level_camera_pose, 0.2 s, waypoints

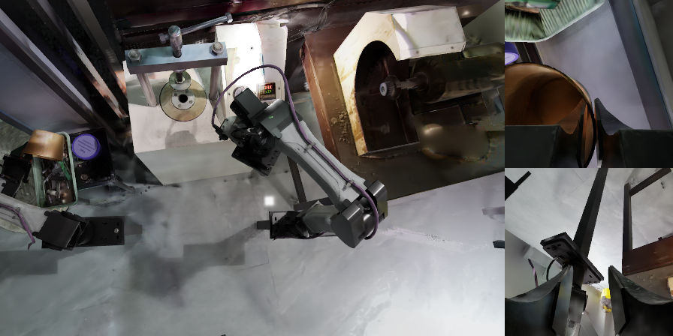R 158 891 159, -7 99 -15, 46 17 87, 39. L -583 1248 266, -2 66 75, -90 -34 27, 8. Camera 1027, 14 98 17, 99 -14 0
R540723290493599485546517587039 L354812317498566575410466527008

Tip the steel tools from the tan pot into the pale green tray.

L356809317494589545412474540000
